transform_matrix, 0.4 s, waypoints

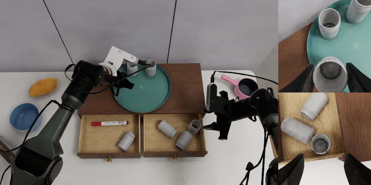R 367 -256 134, 11 49 -86, 99 -17 2, 54. L 514 49 193, 43 -27 -86, -52 -85 0, 39. Camera 76 -25 969, 43 0 -90, -2 -100 -2
right matrix: 0.135 0.985 0.106 0.367 0.854 -0.170 0.491 -0.256 0.502 0.024 -0.865 0.134; gripper: 0.054
left matrix: 0.737 -0.521 0.430 0.514 -0.448 -0.854 -0.266 0.049 0.506 0.003 -0.863 0.193; gripper: 0.039

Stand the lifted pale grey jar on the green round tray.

right matrix: 0.131 0.988 0.082 0.363 0.856 -0.154 0.493 -0.256 0.500 0.006 -0.866 0.128
left matrix: 0.739 -0.522 0.426 0.512 -0.457 -0.853 -0.253 0.049 0.495 -0.008 -0.869 0.190; gripper: 0.026
